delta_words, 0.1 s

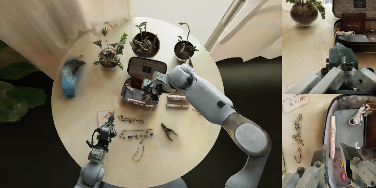R 10 1263 243, -52 84 -12, 9 20 98, 22. L -131 1255 169, 26 27 93, 96 1 -27, 0. Camera 1353, 0 98 20, 100 0 0

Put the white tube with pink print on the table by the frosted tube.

R left 8 down 8 away 2 tipaway 0 open 1 L right 0 tipaway 0
